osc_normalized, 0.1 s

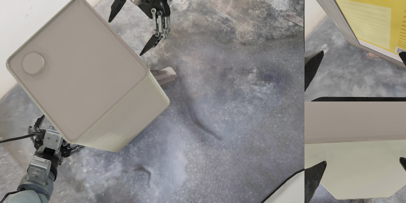R 494 -7 345, 1 70 -71, 100 1 2, 101. L 533 191 73, 58 -64 -50, -79 -58 -17, 101. Camera 155 203 1102, 24 -21 -95, -64 -76 0

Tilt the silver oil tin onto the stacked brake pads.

[0.000, -0.012, -0.006, 0.000, 0.000, 0.000, -1.00, 0.000, 0.000, 0.000, 0.000, 0.000, 0.000, -1.00]
